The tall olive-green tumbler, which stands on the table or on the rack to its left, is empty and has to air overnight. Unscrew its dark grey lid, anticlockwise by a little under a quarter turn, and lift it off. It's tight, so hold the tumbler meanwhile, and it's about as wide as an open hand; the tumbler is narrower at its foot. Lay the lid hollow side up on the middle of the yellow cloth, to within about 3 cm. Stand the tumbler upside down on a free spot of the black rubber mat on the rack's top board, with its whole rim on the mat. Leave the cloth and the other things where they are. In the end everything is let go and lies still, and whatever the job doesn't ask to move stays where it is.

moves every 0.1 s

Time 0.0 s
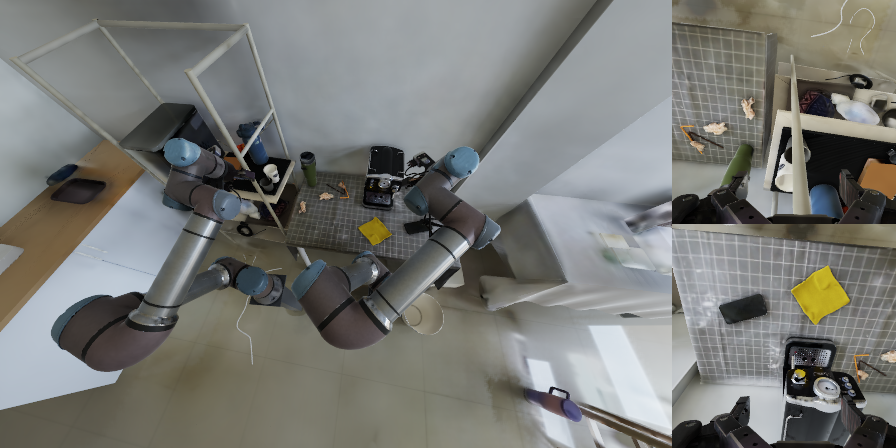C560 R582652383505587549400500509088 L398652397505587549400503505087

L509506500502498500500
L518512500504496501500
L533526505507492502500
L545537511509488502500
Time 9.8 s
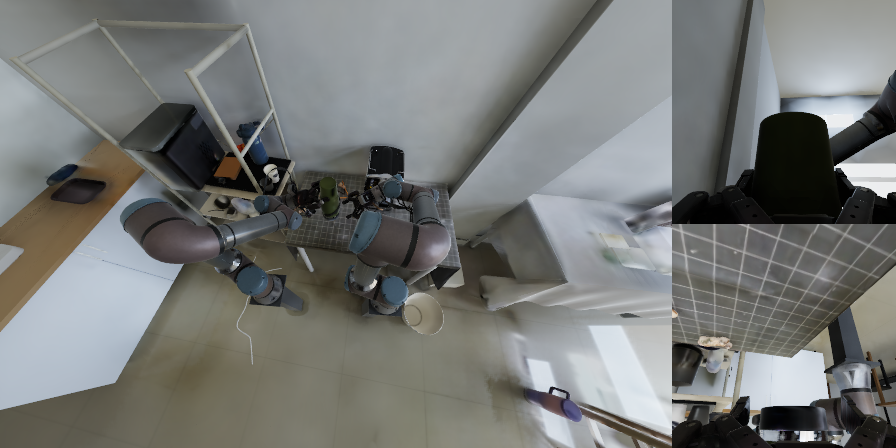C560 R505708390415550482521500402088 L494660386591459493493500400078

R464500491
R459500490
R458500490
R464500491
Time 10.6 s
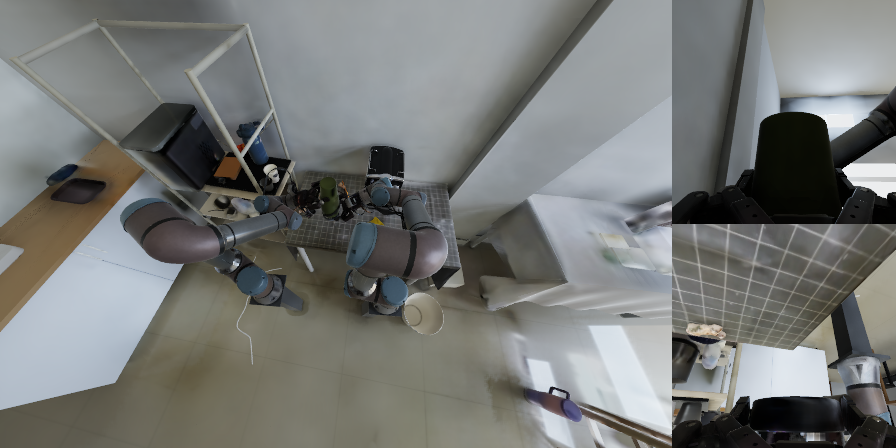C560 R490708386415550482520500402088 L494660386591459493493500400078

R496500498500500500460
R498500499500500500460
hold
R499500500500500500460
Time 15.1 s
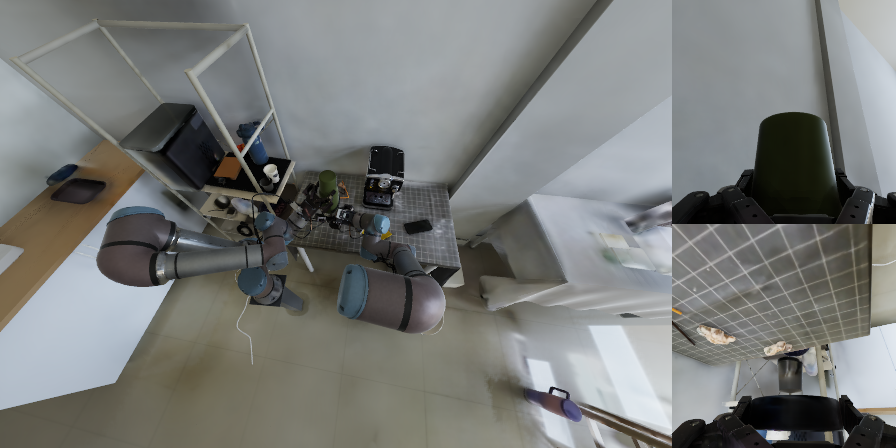C560 R489708386428550549444500417084 L492651389568459561567500426078

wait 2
R503501500 L490498502
R506504501 L480495504
R512508501499500499490 L461491507500501502490
R517512502 L444489510500501503490
R523517502498500498490 L424488512500501504490
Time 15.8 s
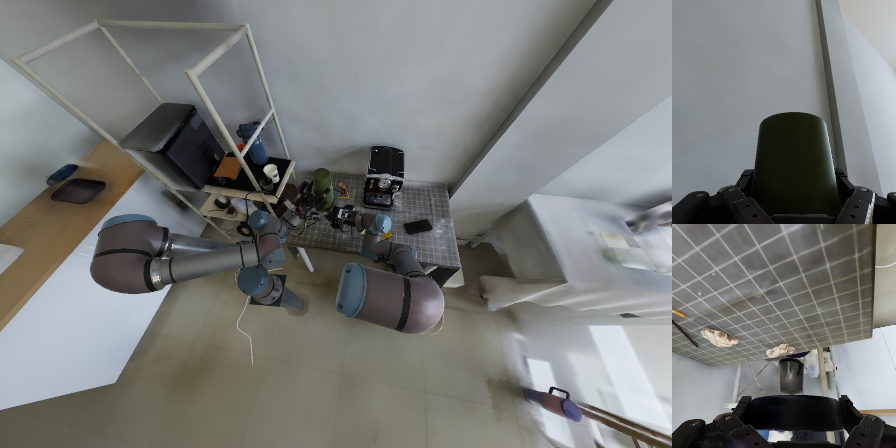C560 R492710387429551549444500417084 L484649391569460561566500425078

R527520503498500498490 L410487513499500505490
R533524502498500497490 L399491510498498505490
R537528502497501497490 L393494507498496505490
R542531501497501497490 L390498502497493504490
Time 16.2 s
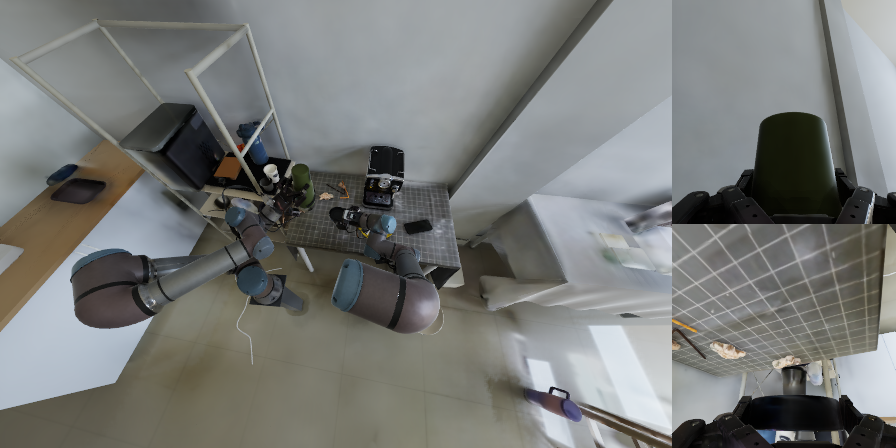C560 R500715388430553548443500418084 L461647395569463562567502426078

R545532501496501497490 L389500497497491503490
R547533500496501497490 L388503492497488502490
R548533500496500497490 L388504489497485501490
R550532500497500497490 L388508488497481501490
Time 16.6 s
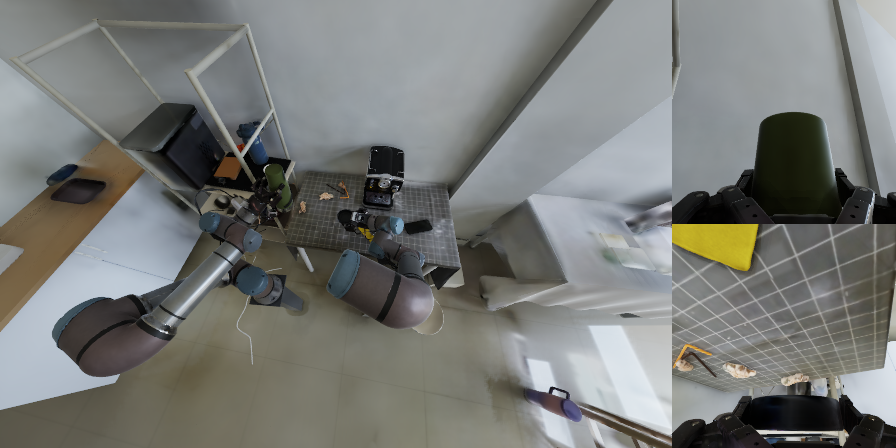C560 R511723388432556547443499418084 L434646394564465569574502433078

R551531500497500498490 L388512487497479501490
R552529501 L388516493497476501490
R553528501498500498490 L388520498497475501490
R553527500 L391520511498475500490
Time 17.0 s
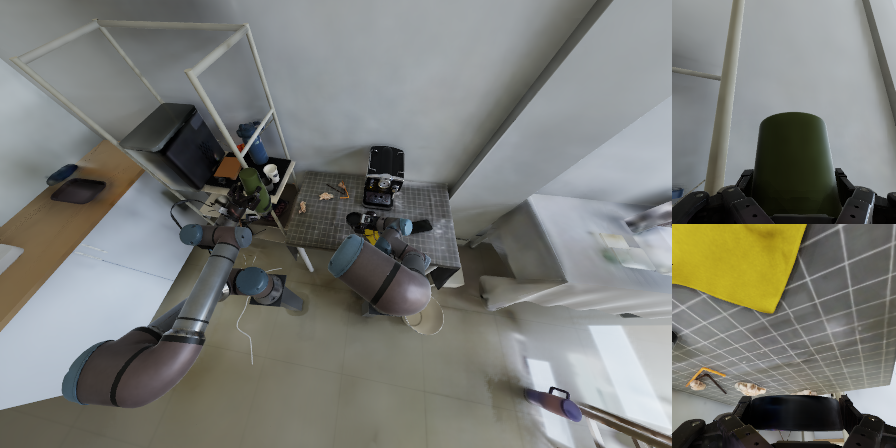C560 R523730388433559546443499418084 L408649393550467580585501448078

R553527500 L392521523498476500490
R554526498 L400515541499480499490
R554526497 L407509555500484499490
R553526496 L419503571501490499490
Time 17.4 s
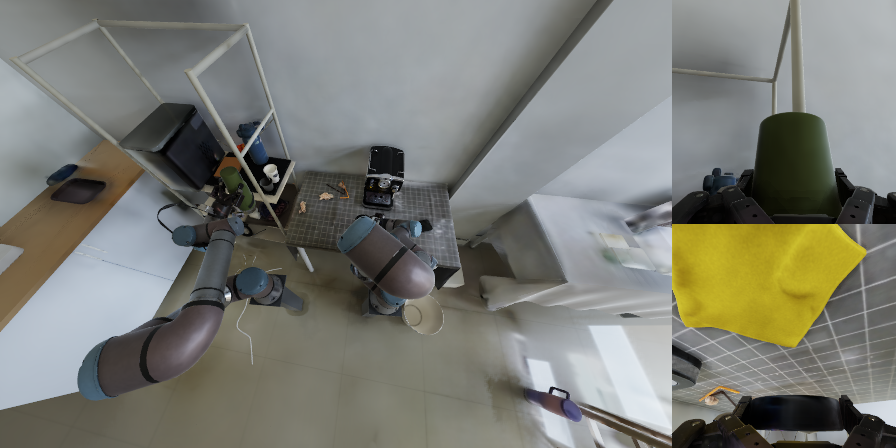C560 R536737388434560546443499418084 L384653401535468588593501463078

R552526494501499499490 L429500583502494498490
R547526493 L441501592503499498490
R544526492 L451503599504501498490
R536526493501499501490 L461511603504504498490
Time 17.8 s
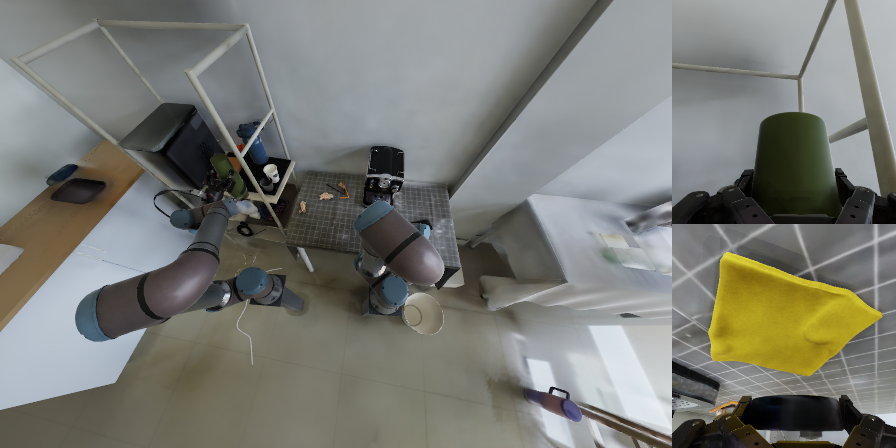C560 R548743387434560546443500418084 L369653422532465588594500466078

R530526493 L469517606505505498490
R521525495 L478527600504506498490
R515523496 L485535593504506498490
R509521497 L493539574503505499490
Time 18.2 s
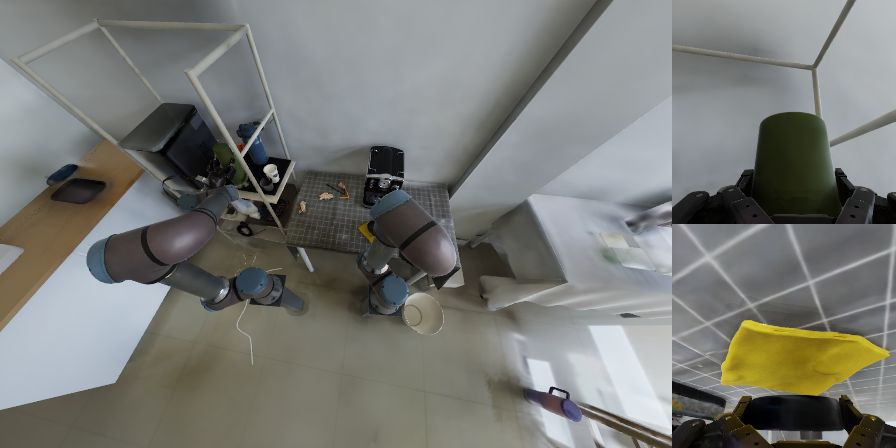C560 R554749385433559546443500418084 L362658446535461585592500461078

R505519498 L497541557502504499490
R502516499 L500537538
R500514499 L501533523
R500509499 L502523513
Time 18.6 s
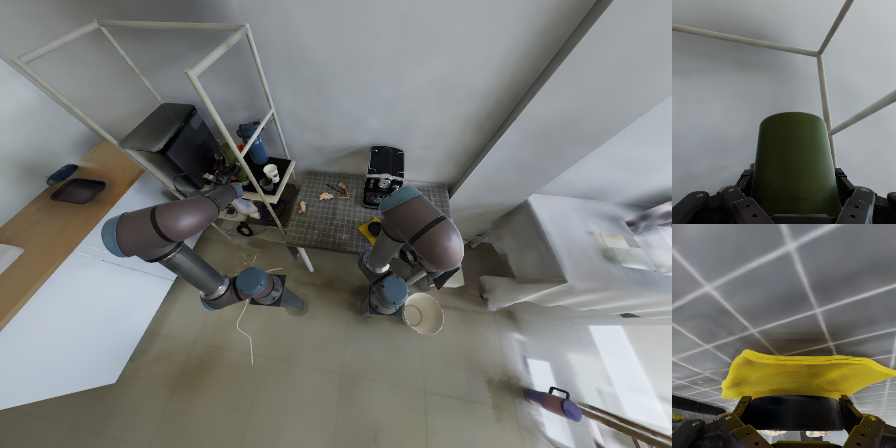C560 R555753385433559546444500417084 L362667457538460584591500459078

R499506499 L501515507
R499503499 L501508504
R499502499 L501505502
L501503501
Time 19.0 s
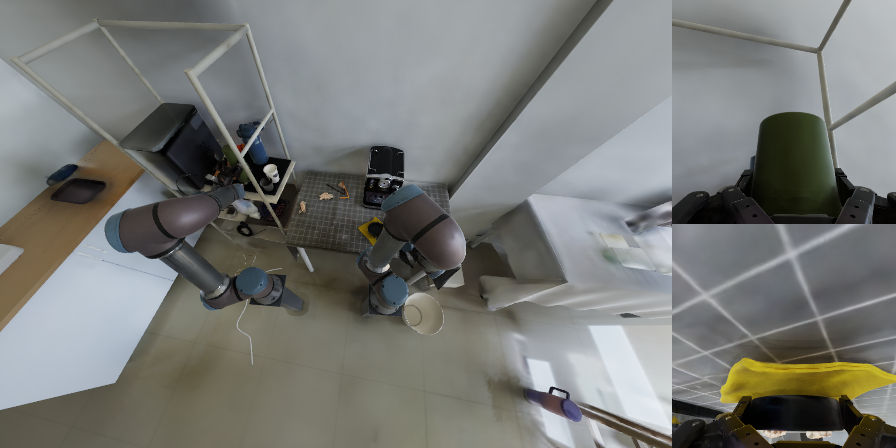C560 R555754385433559546444500417084 L362669458538460584591500459078

L501502501
hold
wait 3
R500500500501500500514 L500501500500500500514
L500501500500500500510
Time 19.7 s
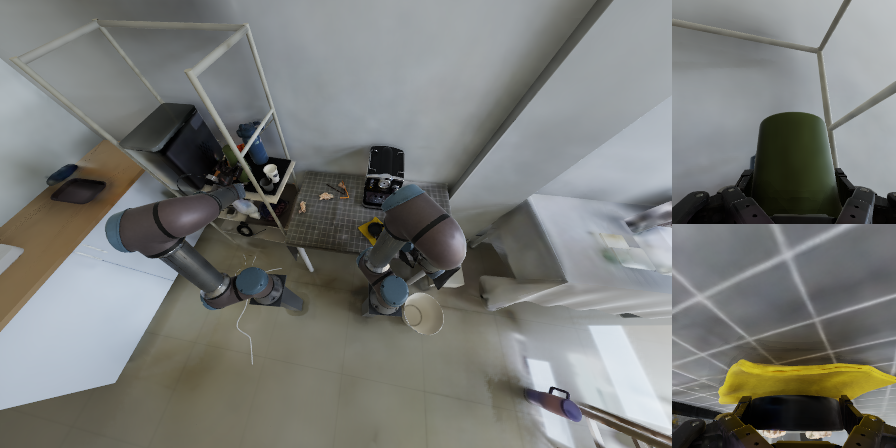C560 R555754385433559546444500417084 L362669458538460583591500459078

L500501500500500500510
R500499500 L500500500500500500510
R505495497 L497500494500500500510
R510492494 L495499489
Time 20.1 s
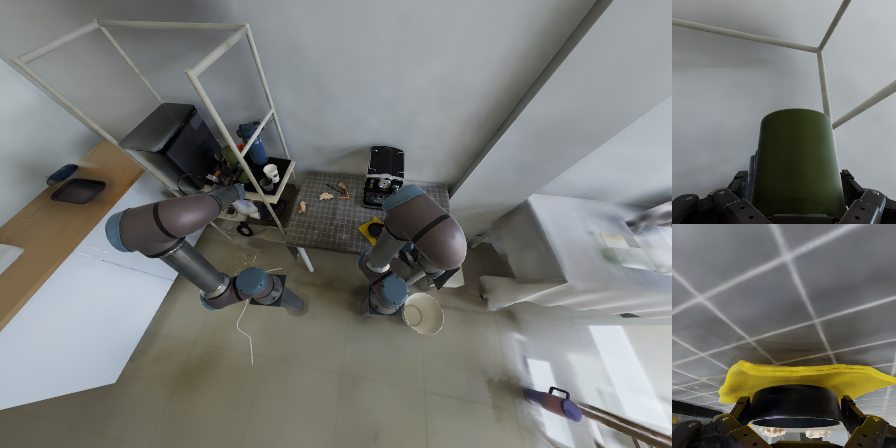C560 R555754385433558546444500417087 L362670458538460584591500459087

R517481488 L490498478
R525472484 L486496469
R527460483 L482495461
R527451483 L480495456
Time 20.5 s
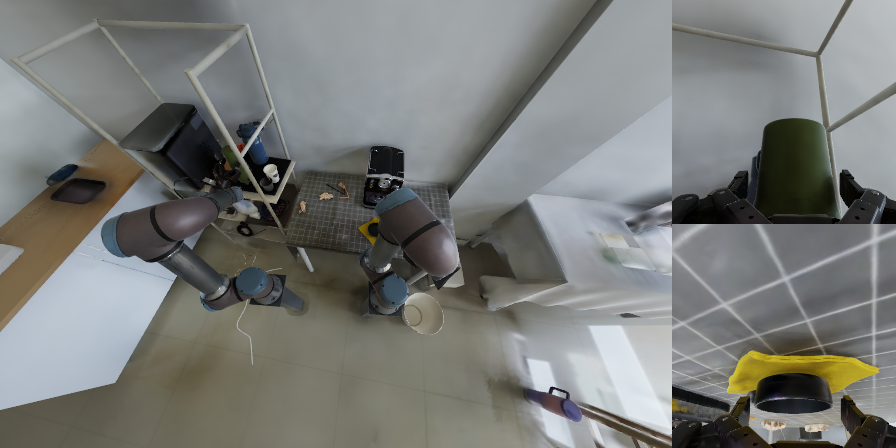C560 R560748381433558546443500418087 L359670452538460584591500459087

R522451485 L481495458
R518454488 L483495462
R511467491 L488496473
R507478495 L492497482
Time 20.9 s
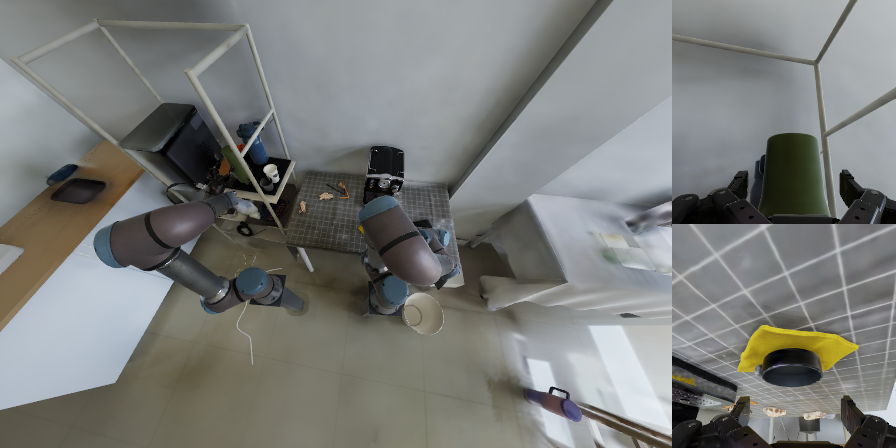C560 R564737378433558546443500418087 L355669443538460584591500459087

R504488497 L495497490
R502493499 L497498494
R502497499 L498498497
R501498500 L499498498
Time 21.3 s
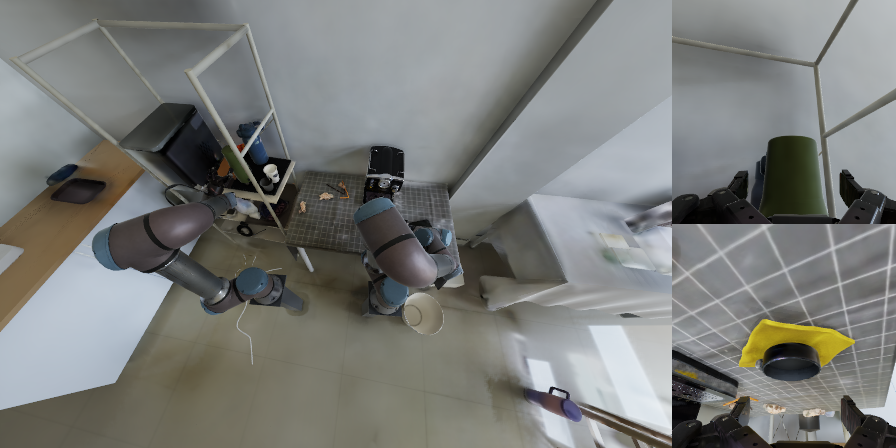C560 R565735378433558546443500418087 L355669441538460583591500459087

L499498499
hold
hold
hold
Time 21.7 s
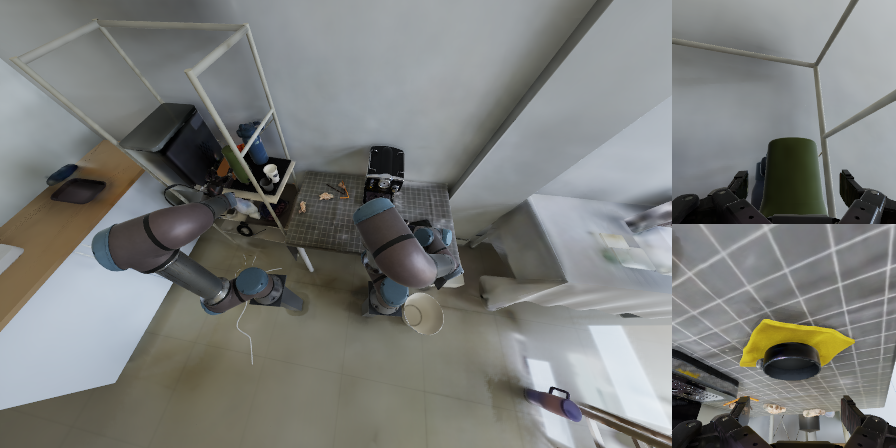C560 R565735378433558546444500417087 L354668441538460583591500459087

hold
hold
hold
hold
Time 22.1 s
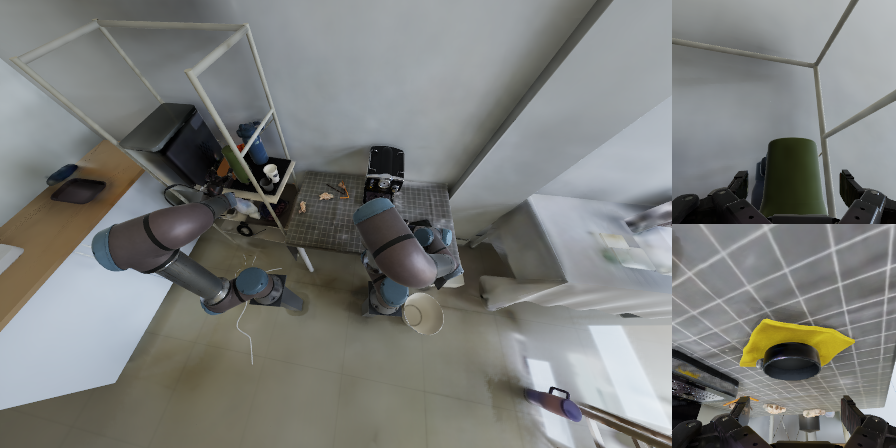C560 R565735378433558546444500417087 L354668441538460583591500459087

hold
hold
hold
hold
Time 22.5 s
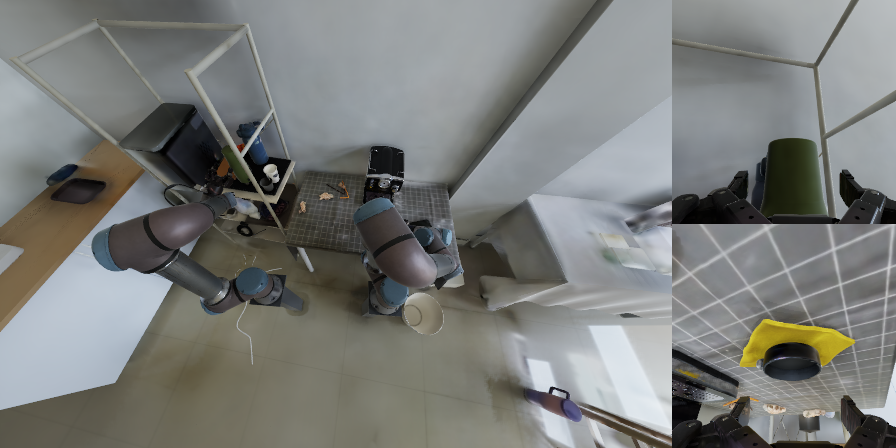C560 R565735378433558546444500417087 L354668441538460583591500459087

hold
hold
hold
hold
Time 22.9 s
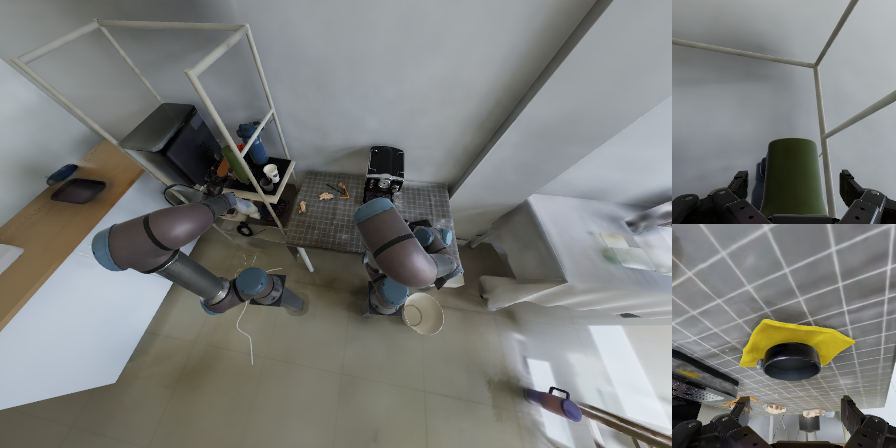C560 R565735378433558546444500417087 L354668441538460583591500459087

done
